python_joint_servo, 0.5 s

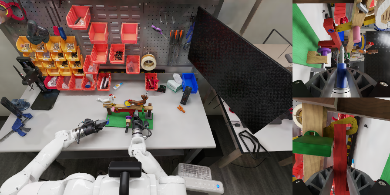R joints -85 -77 48 -119 74 -34 -36, 526 -13 122, 100 6 0, 0 -14 -99, 18. L joints -83 9 106 -99 -142 45 -34, 426 179 128, 47 -88 1, -1 1 100, 14. Camera -81 -61 1046, 62 -2 -78, 0 -100 3
right.servo_j([-1.481, -1.344, 0.843, -2.084, 1.289, -0.596, -0.633])
right.gripper.move(0.018)
left.servo_j([-1.445, 0.162, 1.846, -1.723, -2.470, 0.783, -0.586])
left.gripper.move(0.014)

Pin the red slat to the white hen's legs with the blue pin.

right.servo_j([-1.506, -1.337, 0.864, -2.084, 1.346, -0.603, -0.579])
right.gripper.move(0.000)
left.gripper.move(0.000)
